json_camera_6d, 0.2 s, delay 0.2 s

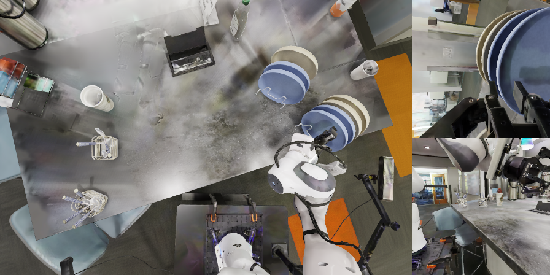R 473 -22 777, 77 -48 43, -25 39 89, 28. Camera 988, 6 -9 -99
{"arm": {"position": [0.473, -0.022, 0.777], "rotation": [0.589, 0.788, -0.177, -0.253, 0.388, 0.886], "gripper": 0.028}}

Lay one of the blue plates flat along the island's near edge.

{"arm": {"position": [0.518, -0.054, 0.806], "rotation": [0.591, 0.787, -0.177, -0.256, 0.391, 0.884], "gripper": 0.028}}
